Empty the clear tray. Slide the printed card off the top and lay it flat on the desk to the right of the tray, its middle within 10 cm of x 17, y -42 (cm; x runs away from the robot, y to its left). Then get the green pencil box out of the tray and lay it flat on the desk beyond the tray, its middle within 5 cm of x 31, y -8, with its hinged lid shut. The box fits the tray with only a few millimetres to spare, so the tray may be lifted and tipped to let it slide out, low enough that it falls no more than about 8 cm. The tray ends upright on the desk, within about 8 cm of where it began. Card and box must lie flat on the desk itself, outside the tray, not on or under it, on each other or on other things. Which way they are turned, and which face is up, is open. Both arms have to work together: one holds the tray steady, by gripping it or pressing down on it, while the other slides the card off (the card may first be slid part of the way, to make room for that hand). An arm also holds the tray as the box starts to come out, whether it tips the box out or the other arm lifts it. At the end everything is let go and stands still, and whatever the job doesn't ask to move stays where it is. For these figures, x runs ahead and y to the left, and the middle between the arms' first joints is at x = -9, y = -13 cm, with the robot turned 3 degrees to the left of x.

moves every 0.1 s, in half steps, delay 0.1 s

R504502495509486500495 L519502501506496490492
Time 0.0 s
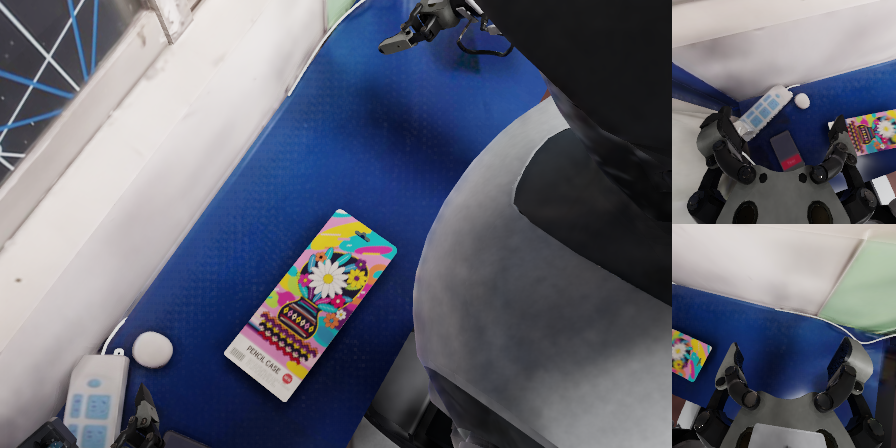C571 R516686393421558522527500596121e614674324 L428687248446559560574500567121e537669194

R508502489517474502500 L535504502513492482492
R514508488520470503494 L544506502514492479487
R516512487521470500500 L543508500513492477491
R513514486521470500494e546470523 L541510501511490478487
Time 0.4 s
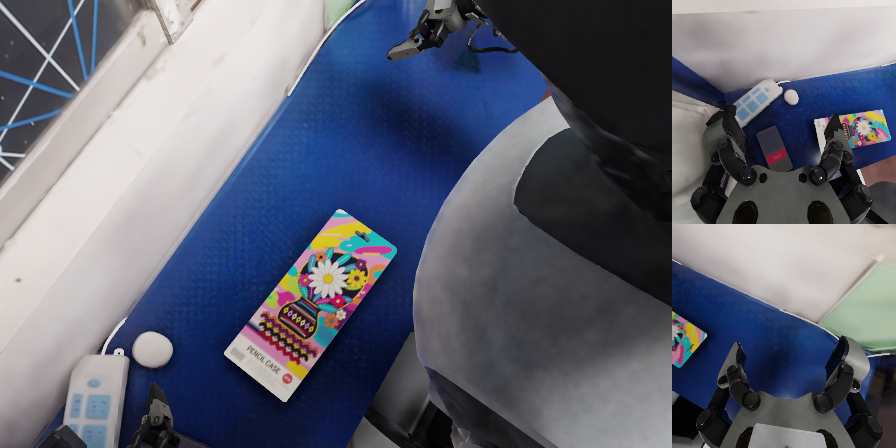C571 R517686390416553513508489599115e618671325 L435688249450560562570485570109e541668195

R510512485522470502495e548466526 L541512501511490478491
R513520477522470502493 L542514502511492478488
R509518475521470505495 L539516502509490479492
R507516476519470506493e532472522 L539518502509490479489e532482492
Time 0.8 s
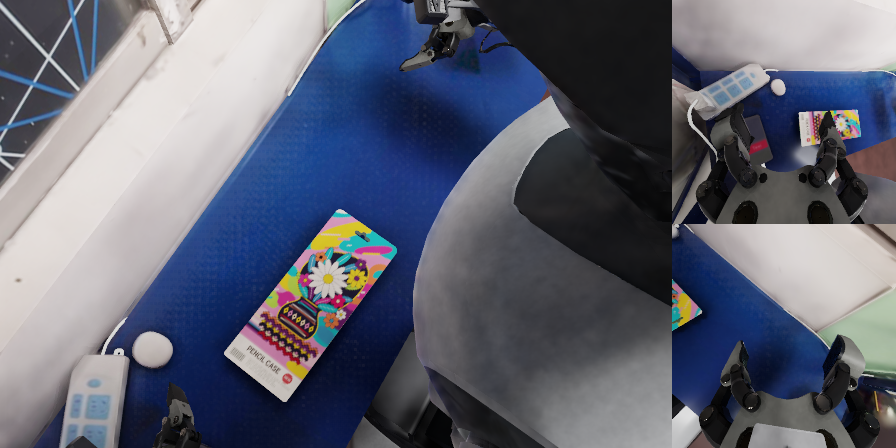C571 R519688386413549502487472595108e625667328 L444690250455563564562470573094e547667197

R507518476519472506495e544460536 L540518503511492478492e529478487
R508524468521468505493 L539522504509492479489
R507524467519468506500 L537522505508492480492
R504524469520470508494e541444560 L538524507509492479489
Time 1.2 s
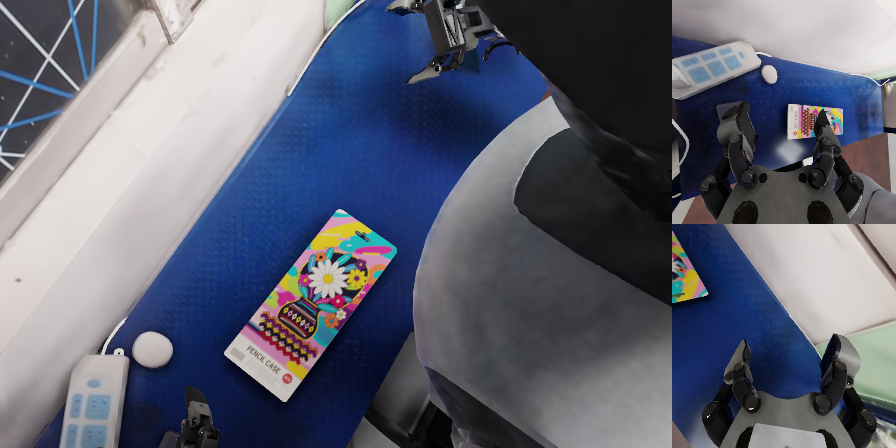C571 R519690381411544490469456585100e631661334 L451694251460564565551456574081e553664196

R504526466520470508500e540434571 L537524505509490479493e526480493
R507532458521468505493 L537526505508490480490e524478490
R505530459520468508495 L537528505506492481493
R503528460519468510493 L533528507508492480490
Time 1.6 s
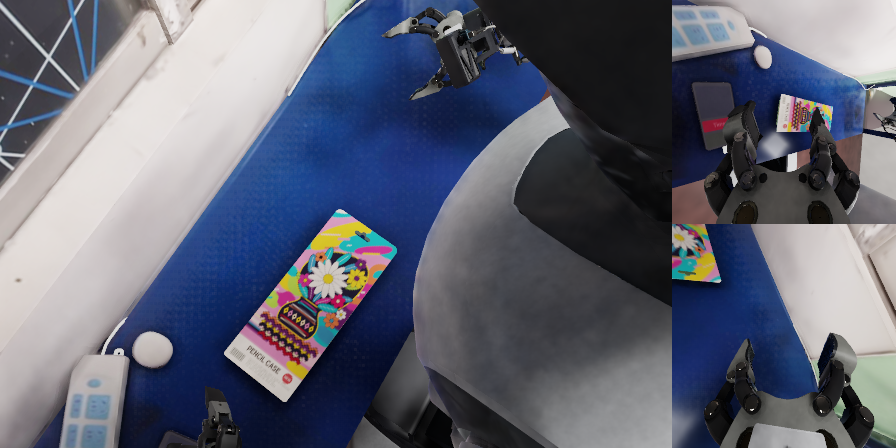C571 R520695373411539476456439566092e637651345 L460699252465566567538445574067e558660197

R503528462519470510495 L533530507508492480493
R502528461518472513493 L533530507505492479490
R500526462518472513495 L533530507505490479493e515486494
R499528460518470513493e487494539 L531530506506490481491e514486492
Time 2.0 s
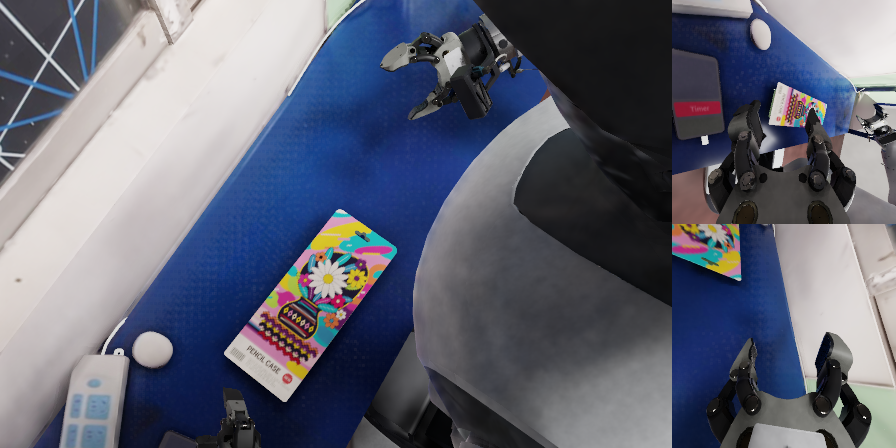C571 R520700366414534463451427547084e635649352 L466705254470567568524437574056e562658199

R499526460519470515495e483498536 L532534505506492481494
R501528459517470516493 L529532507506492481492
R499528460517472518495 L527532508504492482494
R495528462517474518493 L528532510504492482491
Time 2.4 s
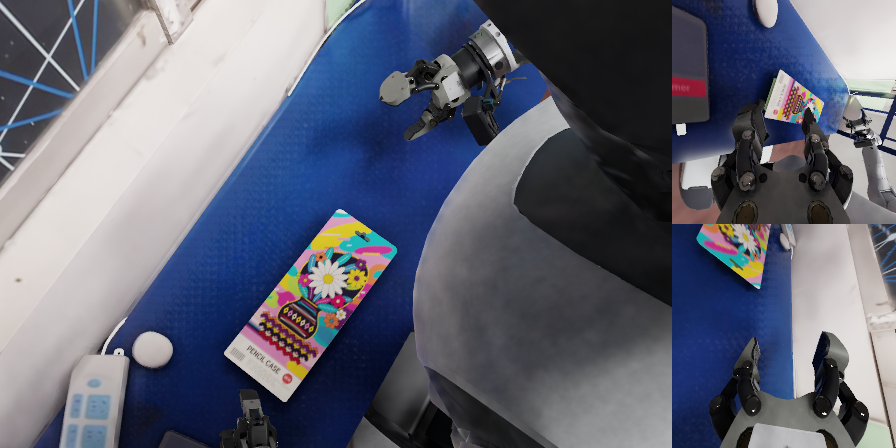C571 R520705358418530451453417528077e632649357 L471710255474568568513433573047e564657199

R495526462517474518495 L528534510504490482494
R496526459515472519493 L527536508504490482492e504494495
R495528457515474519495 L524538507502492483495e502494490
R492530455514474522493 L524544507502494483493
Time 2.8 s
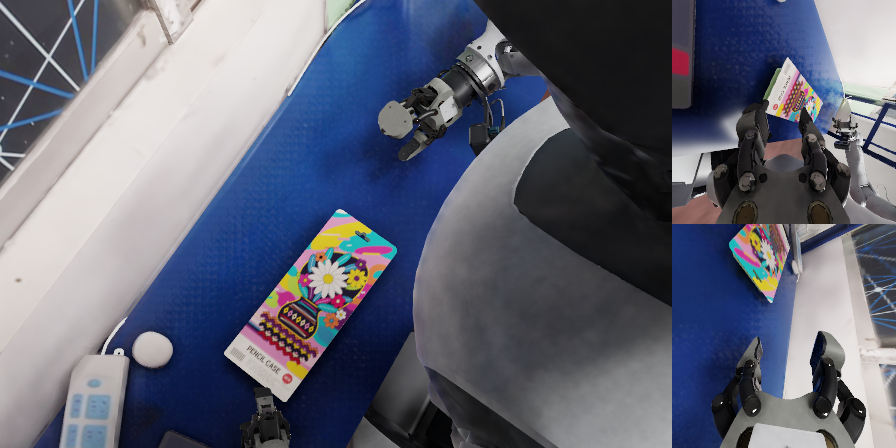C571 R520710350425526439461408509069e627654359 L476716257478570568500430571038e565656201

R489532449514474522495 L523546508502492483495
R485534451511478521492 L518544508501492486493
R484528454508480519494 L514538509502494490495
R486526462506484515500 L509532509502494492500
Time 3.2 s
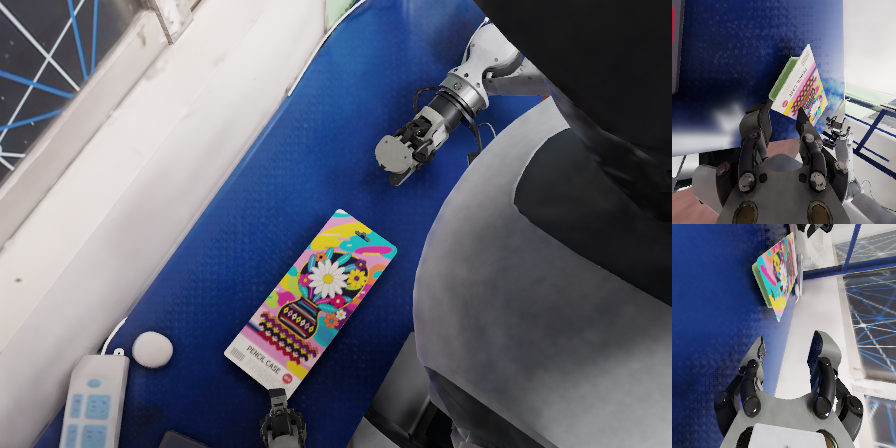C571 R518718339434521427477403493059e620661359 L481726259482571568488430570029e565656201

R491512480504492507500 L506518506502496495500e494500489
R493510483503494505495 L502506504e493498483
R494512480504492507495
R494512480502492508500
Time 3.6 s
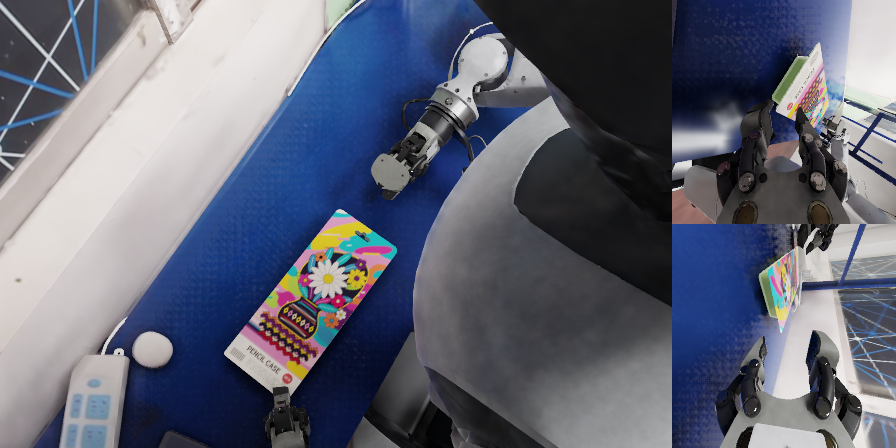C571 R517720336437520425483402489056e617664358 L482728259483571568485430570029e565657201

R494510485502494508500
R495510487503496505500e490502510
R495508487502496504500e490498512
R500506491502496504500
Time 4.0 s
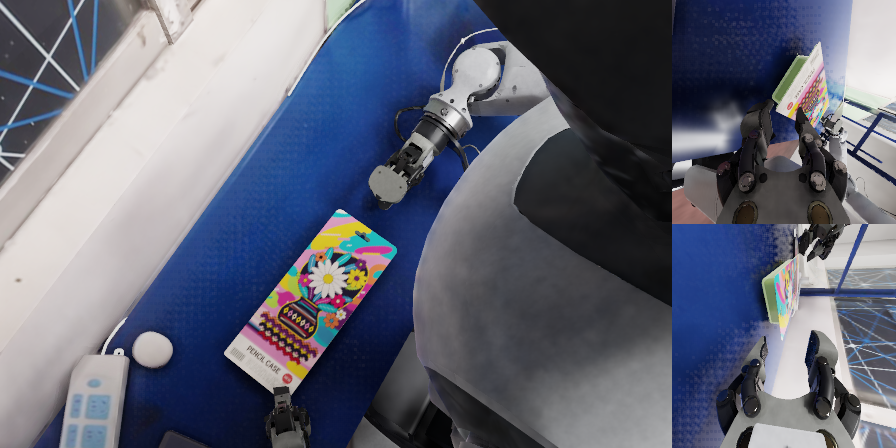C571 R516722332439518422488402487055e614666358 L482728259483571568485430569029e565657201

R498506492502496504500
R499508489502496504500
R498506492 Le496498488
R498504496 Le496498488
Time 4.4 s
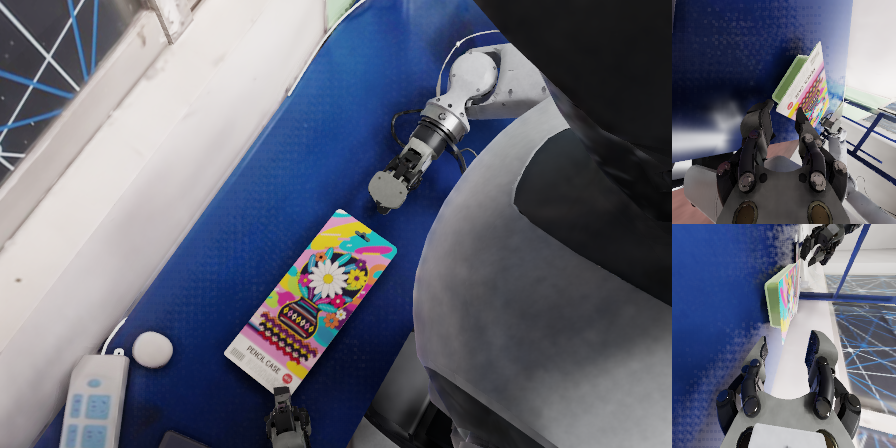C571 R516724331441517421491402485055e613666358 L482728260483571568485430569029e565657200

Re496496509
Re497496511
hold
hold
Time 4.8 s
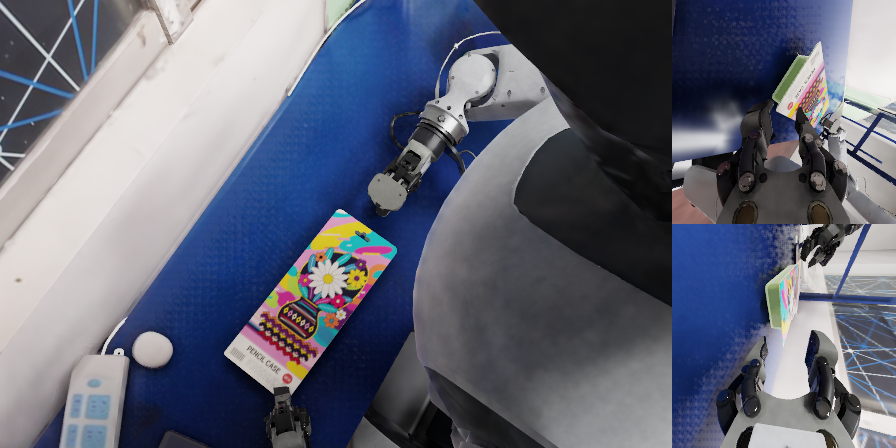C571 R516724330441517421491401485055e612666359 L482728259483571568485430569029e564656199

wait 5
R487500475 L502512504
R474502451 L504526507
R468498440 L504528507
R467496447 L501522506
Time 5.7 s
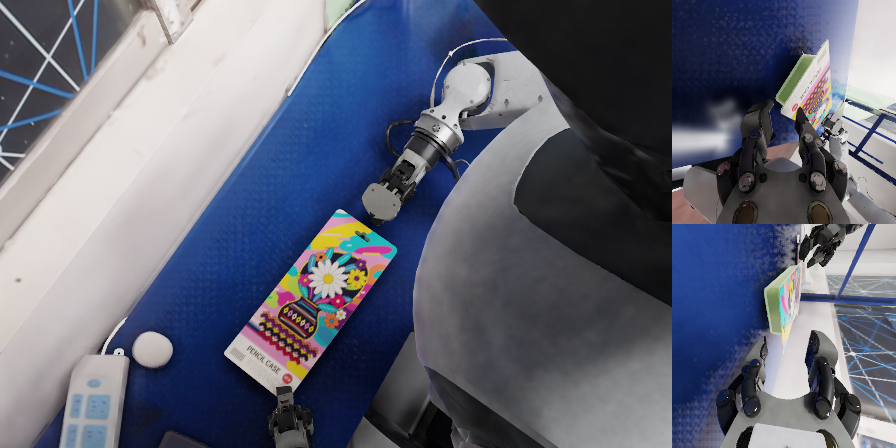C571 R513725325441518421490402485055e611667358 L483731260483571568485430570029e564657199

R469496460e480506506 L500518504
R472494465e480502513 L499516503
R487496480 L496510502
R498498492 L500512500
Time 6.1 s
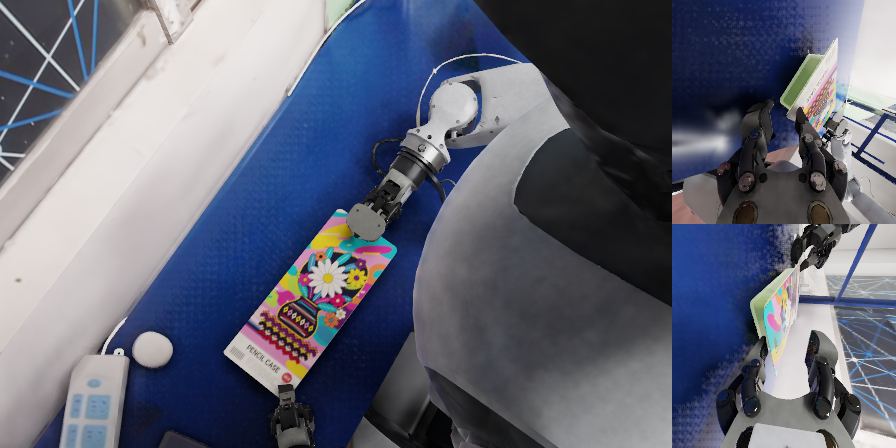C571 R507724318441517421491401485055e608669358 L483734261483570569486429569029e563658200

R501500497 L509510509
Re493492517 L518510517
Re493492522 L526510523
L530510522
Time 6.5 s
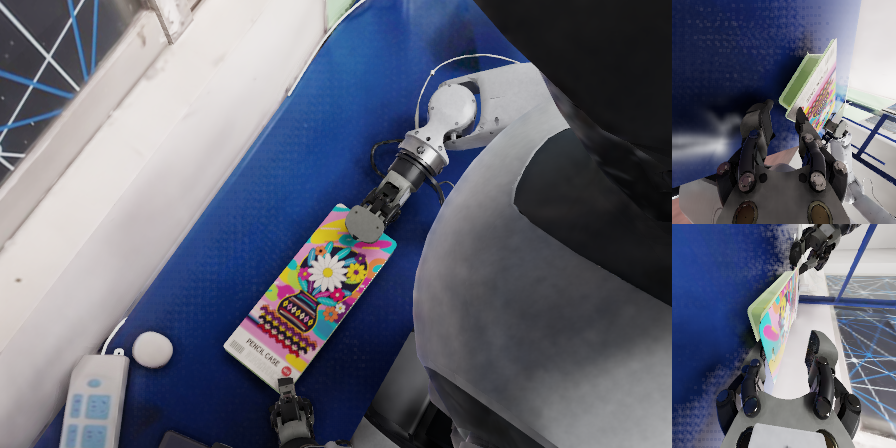C571 R507725318441518421491402485055e608668359 L483734264481570569486429569029e564657201

L524498512
L519488506e505488484
R511498512 L510490497e499492480
R521500532e505478531 L496494493
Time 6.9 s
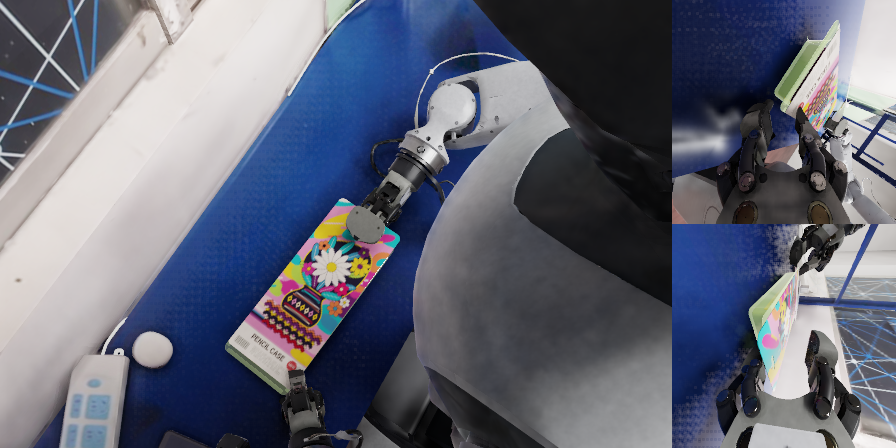C571 R507724318441517421491401485055e608668360 L487733266483571568485430569029e566656201

R530504543e507474535 L494498489
R533508546 L494498489
R521502527500500500460 L494500489
R510498515496500502460 L494500489
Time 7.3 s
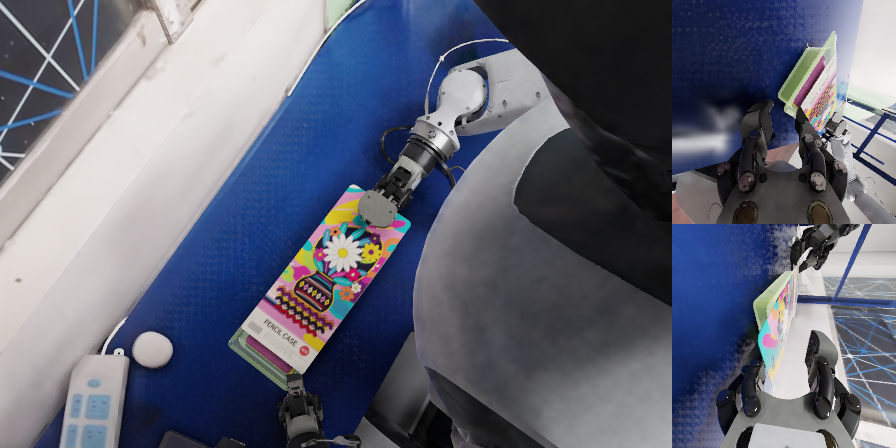C571 R512723324441516421492401486049e609664364 L486733264483571568485430569029e565656199

R501494506495500503460 L494500492
R498494505496500502476 L494500492
R497490504495502503491 L494500494
R497490504496502505500 L495500496
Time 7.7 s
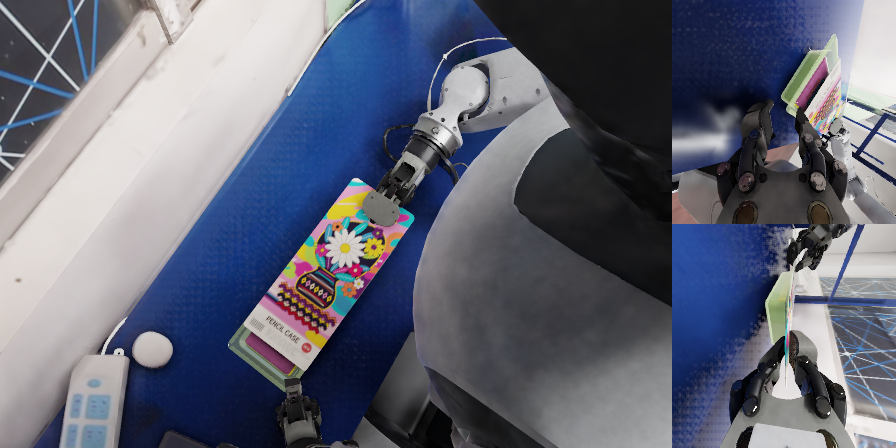C571 R513722325442512420494401489003e609664365 L485733263483571568485430569029e565656199

R505496513 L495500498
R511498521 L495498498
R510502519 L497498499
R509504518 L497502499
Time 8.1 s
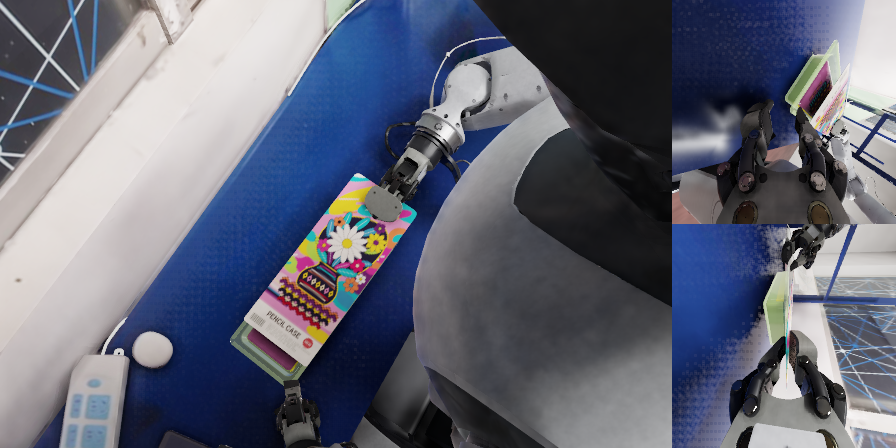C571 R514721326441510420496400491004e610664365 L485733262483571568485430569029e564656199

R509504518 L497504499
R509502518 L497504499
R508502516 L497504499
R506502511 L497506499
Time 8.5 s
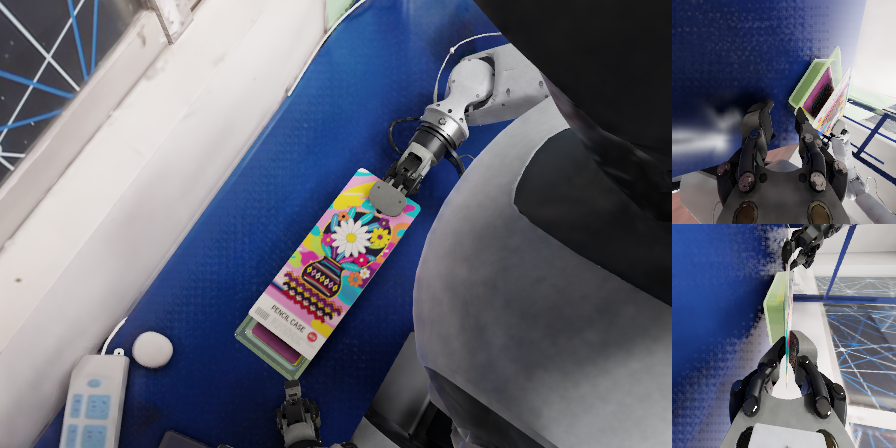C571 R516721328441510420496401491004e610663366 L485734262483571568485430569029e564656199

R502502508 L496510500
R501502506 L496512500
R501502506 L497508499
R501502506
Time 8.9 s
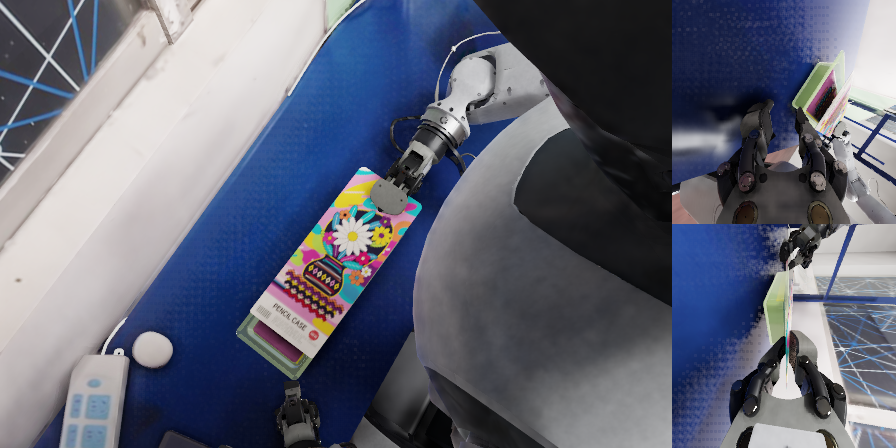C571 R516721329441510420496401491004e610662366 L485736262483571568485430569029e564657199

R500502504
hold
hold
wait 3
R500504500501500497540 L500488500
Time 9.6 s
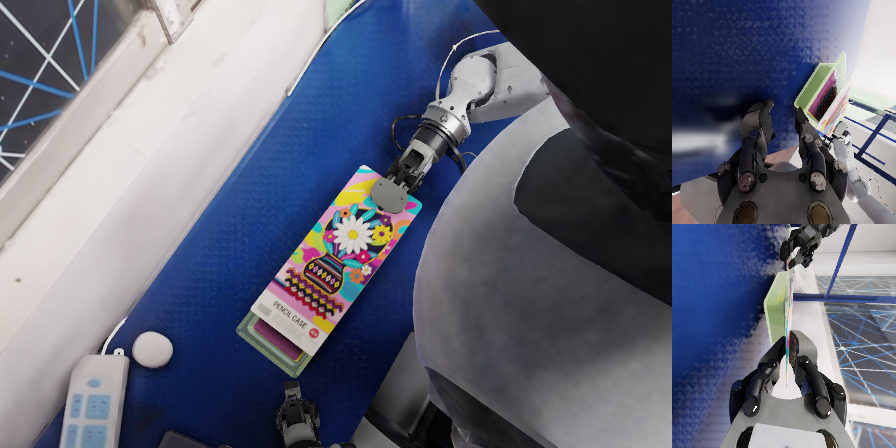C571 R516721330441510420496401490004e610662366 L485736262483571568485430569029e564657199

R499508498503500496540 L500476500
R498510496505498497540 L501478502
R500508496505498497522 L504488503
R500506496505500497509 L509496513
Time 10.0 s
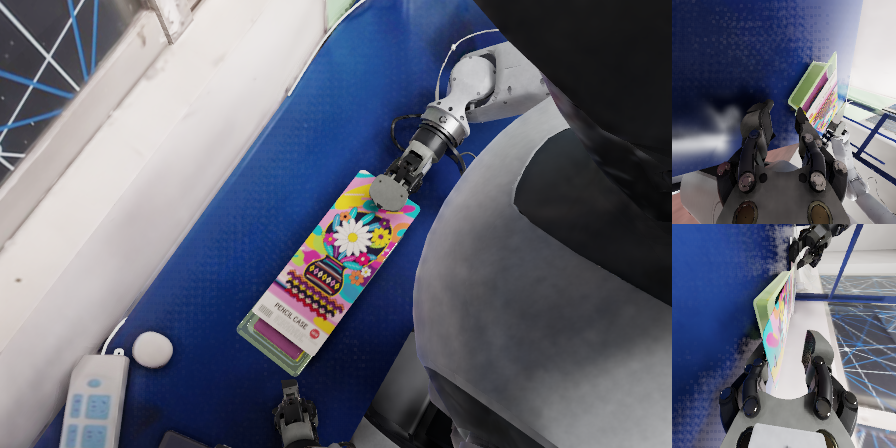C571 R516723330441514421493401488048e610662366 L484733262482571568485430569029e564656199

R502508495505500497500 L515498524
R502506495 L513498520
R505502504 L511498517
R508500511 L510500515
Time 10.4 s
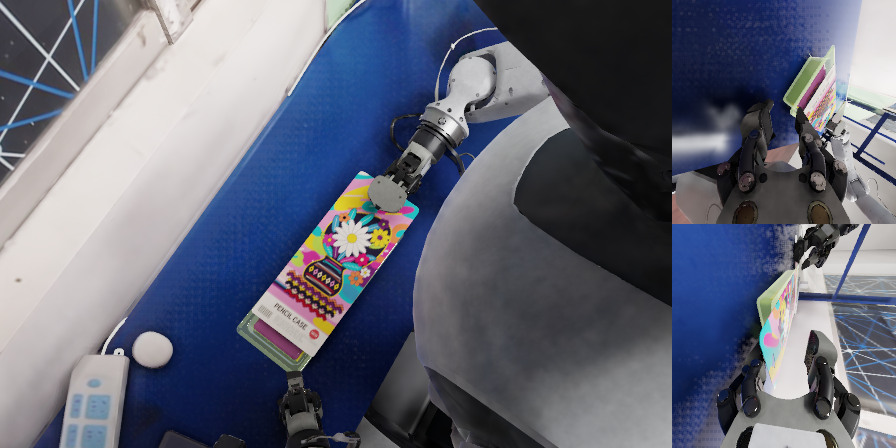C571 R516724330441516421492401485053e611662367 L486733266483571568485430570029e565656200

R508502514 L508498516
R507502512 L509498513
R507500512 L508498511
R507500512 L508498511e499498494
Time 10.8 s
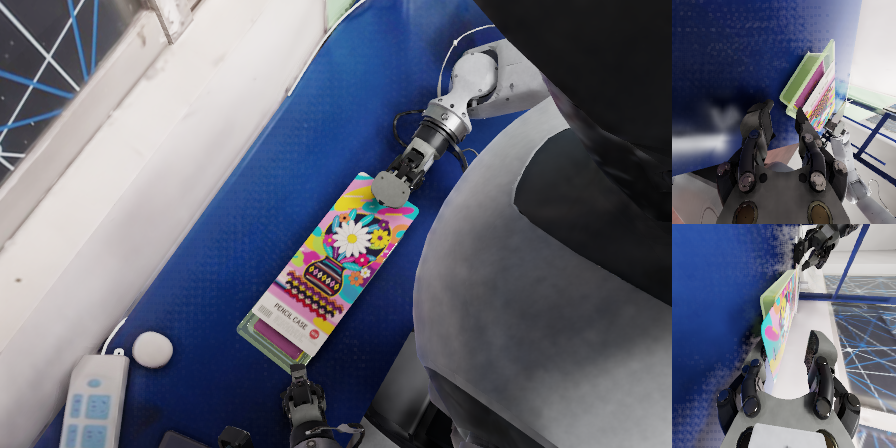C571 R517724332441516421492401486053e611661367 L487733268483571568486430570029e566656201

R505502513 L506498511e498498492
R504500512 L508498511
R501500506 L506500506
L504500503
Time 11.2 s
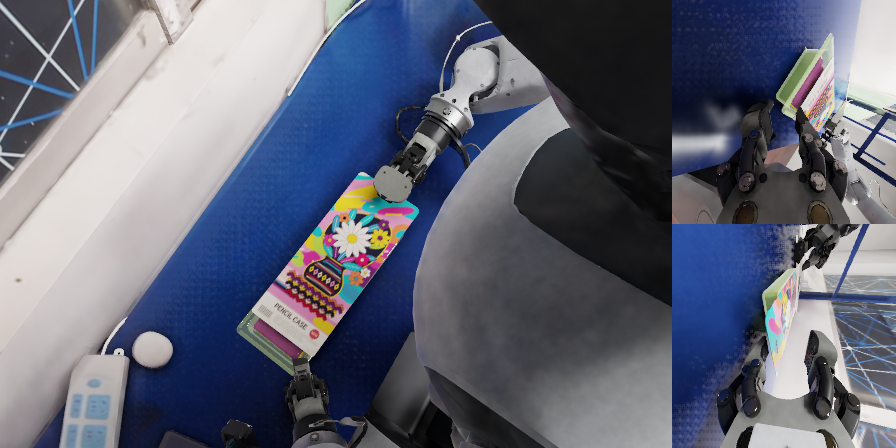C571 R518724334441517421492401485053e611661368 L488732270483571568485430570029e566655200

hold
hold
R502496499498498501460 L502506499
R502492499496498502460 L502512499
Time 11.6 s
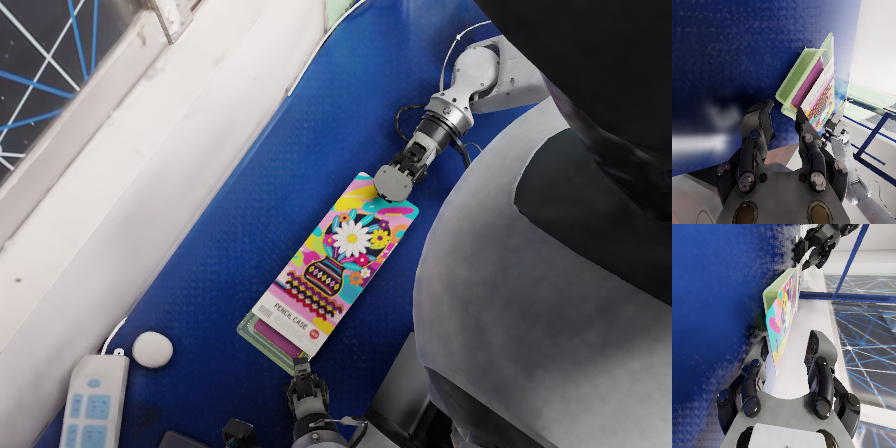C571 R518724334441516421492401486047e611661368 L488733270483571568485430570029e566655200

R498494501496500502460 L502510499
R498494501496500502477 L499508498
R499492498496500502492 L499510498
R499494498496500502500 L499510498
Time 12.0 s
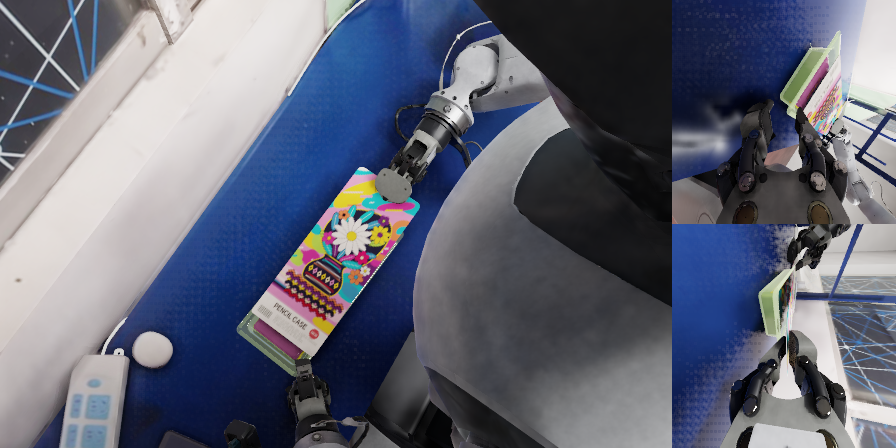C571 R518723334441514420493401488003e610661368 L489735270483571568485430569029e566656200

R499492498497500504500 L499508498
R500492500496500505500 L500508496
R500494500 L502508495
L502506495
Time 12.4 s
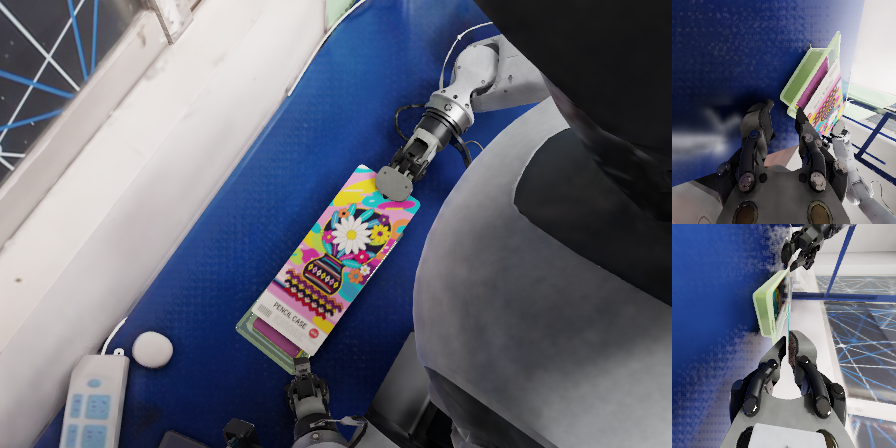C571 R518721334441510420496401490002e610661368 L488735271482570569486429569029e565656201

L502506495
L502506495
L502506495
L502506495
L502506495
L502506495
L502506495
L502506495
L502506495
L502506495
L502506495
R519500524500506500498 L502506495
R540500545500510500498 L502506495
R541506544501510497498 L502506495
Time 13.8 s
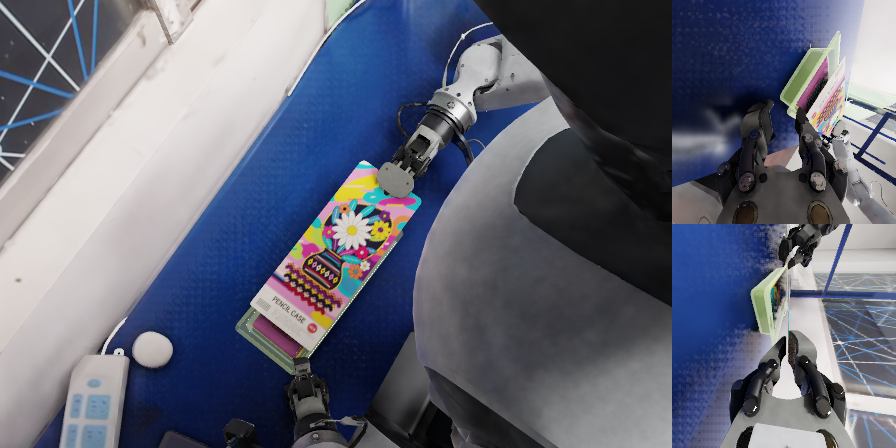C571 R520721337439509421497400491002e612660368 L488735271482570569486429569029e565656201

R541504544501512497498 L502506495
R547500550501516497498 L502506495
R543504543501512497498 L502506495
R543504543501514497498e531484490 L502506495
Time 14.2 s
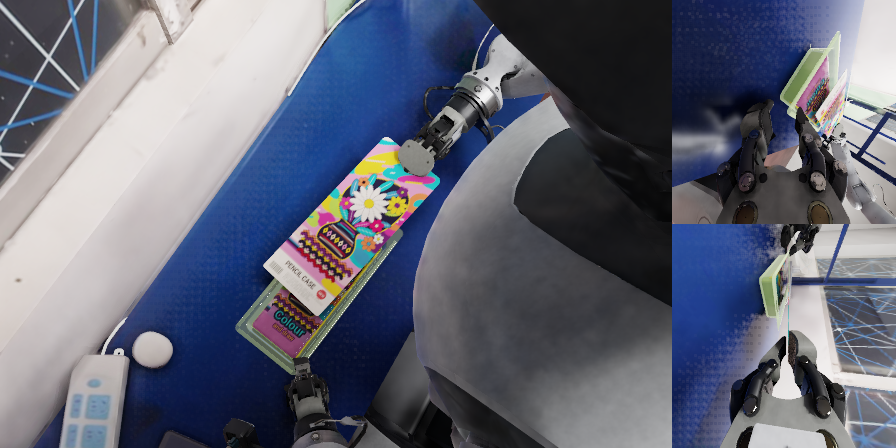C571 R528721346432509428495400492002e617655369 L488735271482570569486429569029e565656201

R545500551502520499498e537480485 L502506495
R539500538500518500498 L502506495
R539498536499522498498 L502506495
R545492546499530498498 L502506495
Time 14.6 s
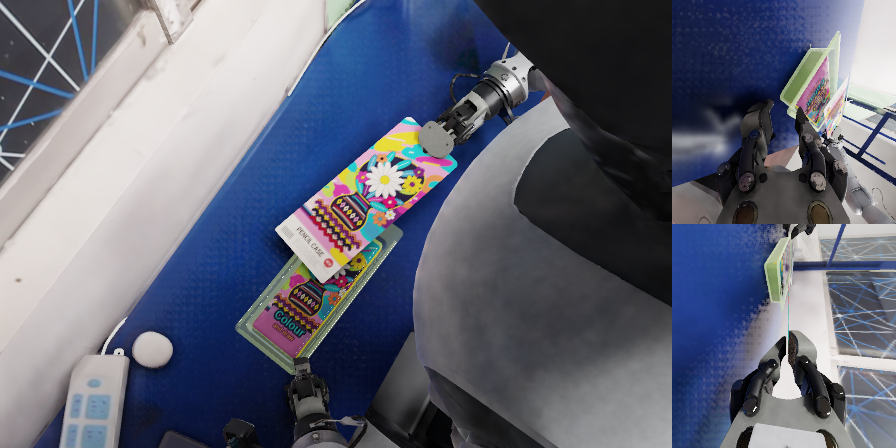C571 R535720355423509437494400492002e623651367 L488735271482570569486429569029e565656201

R540496533501520497498e537482476 L502506495
R539498531501520497498e538490464 L502506495
R541490546500532500498 L502506495
R538496532499524498498 L502506495
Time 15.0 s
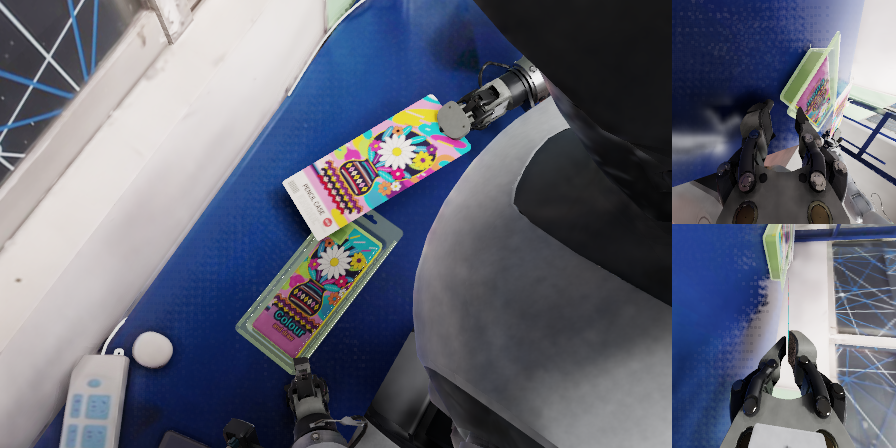C571 R544719365411510456492401493002e631647362 L488735271482570569486429569029e565656201

R539502531499520498498e526500459 L502506495
R542502545500526500498e525510446 L502506495
R543506547500530500498 L502506495e497500490
R546512544499528498498 L502506495e496500488
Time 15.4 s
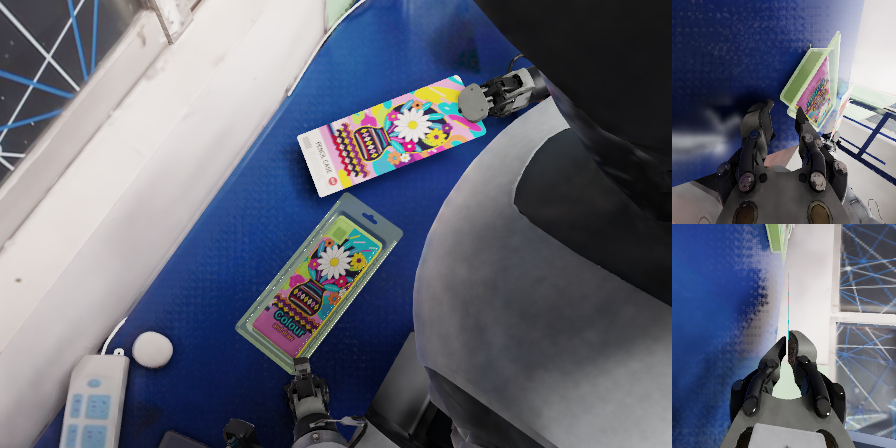C571 R550719371406511468491401495002e635647356 L488735271482570569486429569029e565656200

R549518549501528497498 L503508494
R544520544501524497498e507522449 L503508494
R525520525500516496498e501530447 L507492487499500498505
R510518515501514497498 L512478480499500498505
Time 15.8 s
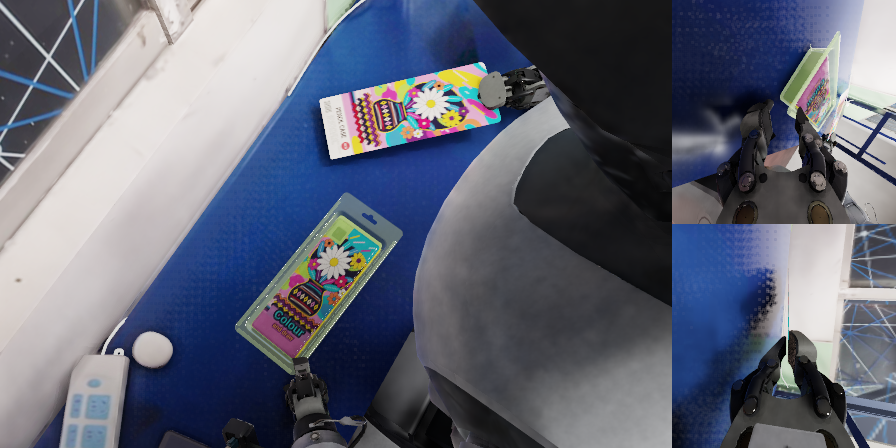C571 R559722379402513484487401497002e637648349 L488735270483570569486429569029e565656199

R502514508501508497498 L507466478499500498510
R501516502 L497460486500500500508
R500510500502500483540e510494476 L484458488501498502515
R500508496505500470540e527470474 L478458489500498500512
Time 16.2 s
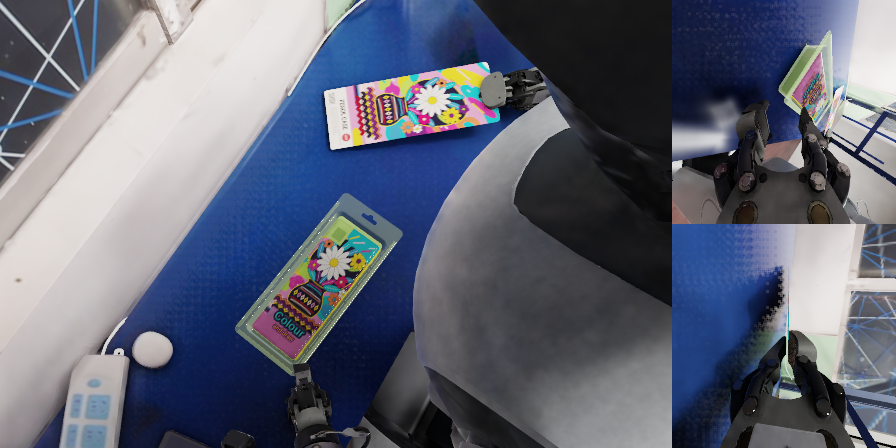C571 R560726381402517489483402497006e637650345 L488729266483571568485430570041e567653197

R501496502506502469533 L468456490500496500520
R502500495503498467514 L457454496501494502515
R504502495504496466500 L444452498502492504525
R504502495506496465500 L438452499502492504518
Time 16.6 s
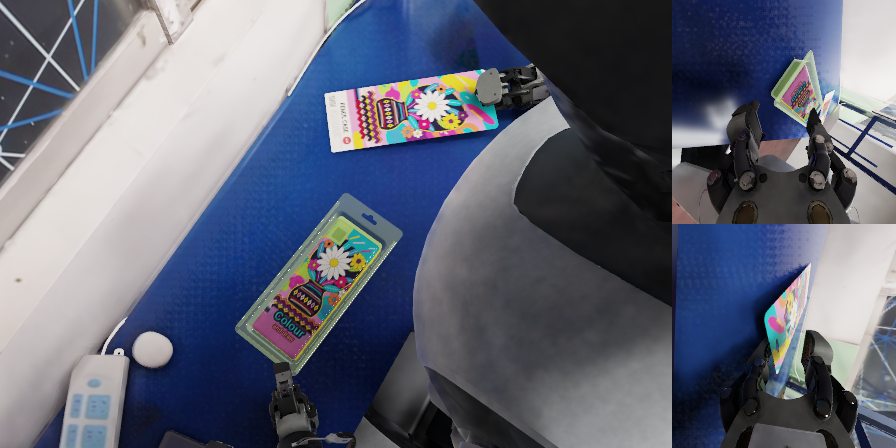C571 R560727381410544491457410494044e643642343 L481720264480572567481430569069e565655197

R502500495502498478500 L459468499502496504511
R502498495502496483500 L456470503502496504521
R508506498503498476500 L445468502502492499519
R504500498503498480500 L444464505502494504512
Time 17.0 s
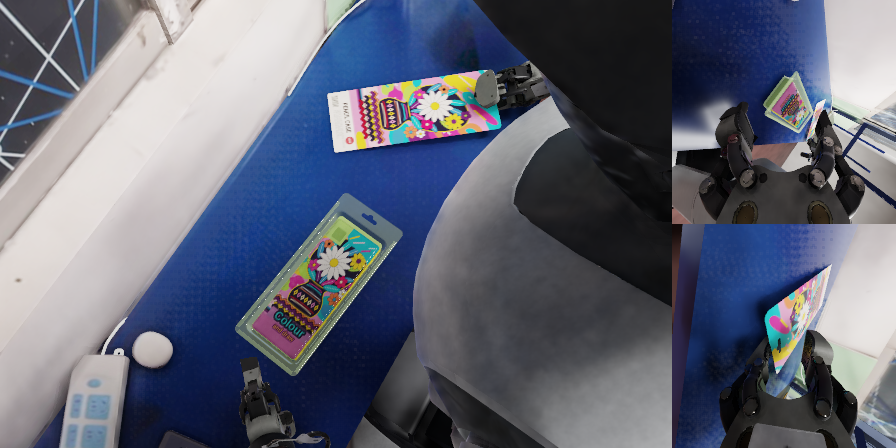C571 R561728381420560492441420493044e646635344 L471715264477572565477431568096e559659197

R504500495503498485500 L442466506502494504524
R508502498503498485500 L437466504501492502523
R508502498501498486500 L430464505502492504514
R511500499502498490500 L457476505
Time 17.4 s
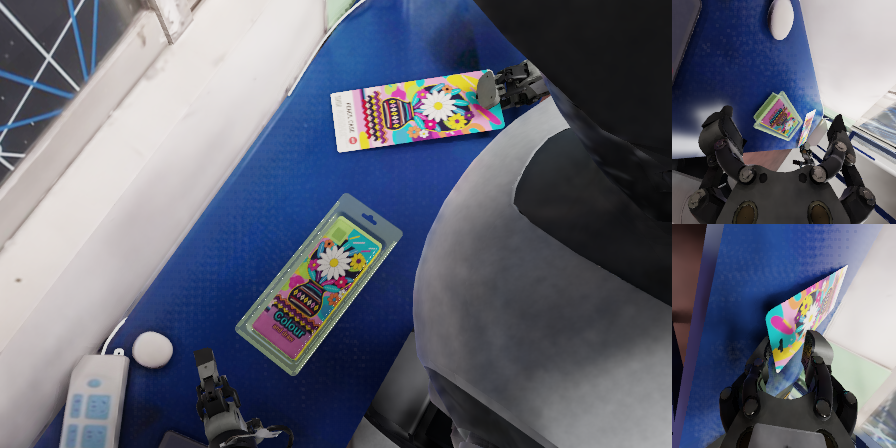C571 R563729381426567492433426492044e647632345 L460709264473572564474430567119e552665198

R516500500501498493500 L486490503
R532498501
R538494503
R538498503
